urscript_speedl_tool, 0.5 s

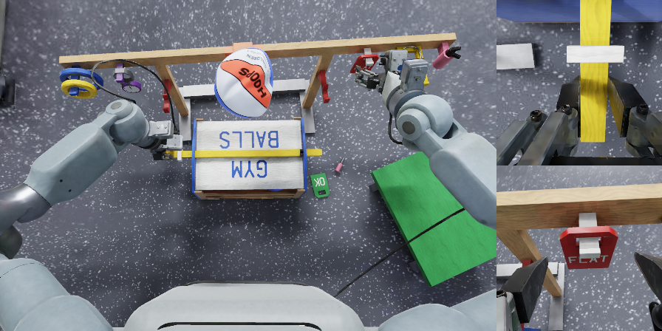R 322 805 467, -6 64 76, 100 0 8, 77. L -252 1045 291, 16 99 0, 2 0 -100, 22. Camera 1213, -1 97 24, 100 1 0

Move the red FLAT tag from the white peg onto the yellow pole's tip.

speedl(in_tool([0.000, 0.000, 0.000, 0.00, 0.00, 0.00]), a=5) # right
rq_move(60) # right
speedl(in_tool([0.038, 0.000, 0.007, 0.00, 0.00, 0.00]), a=5) # left
rq_move(234) # left
